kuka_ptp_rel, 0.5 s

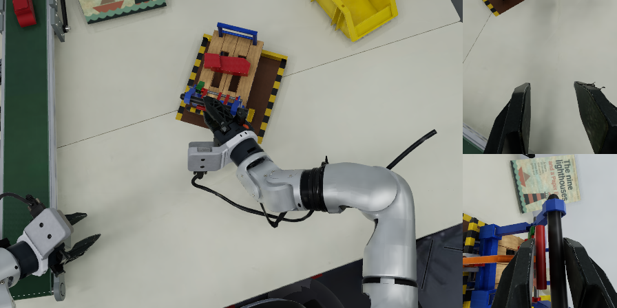R joints -90 -42 96 0 42 37 -39, 438 -47 159, 95 26 -17, 22 -17 96, 22. L joints -49 83 -37 16 -49 8 -72, 308 200 139, 30 -74 -60, -94 -33 -6, 35. Camera 78 37 947, 32 -11 -94, -33 -94 0

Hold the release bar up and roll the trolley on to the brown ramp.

R: PTP_REL {A1 1.75, A2 1.28, A3 0.52, A4 1.63, A5 -0.75, A6 -0.72, A7 -1.08}
R: GRIP(56.6)
L: GRIP(33.9)
